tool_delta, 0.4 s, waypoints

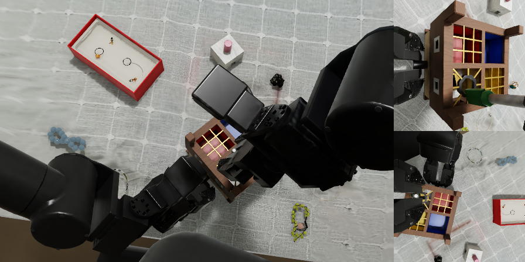R 60 666 142, -24 96 17, 60 1 80, 9. L 6 836 124, 47 79 39, 64 0 -77, 15. Camera 867, 0 97 26, 100 0 0

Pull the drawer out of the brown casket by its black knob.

R512505513499490500491 L500499500501499500485
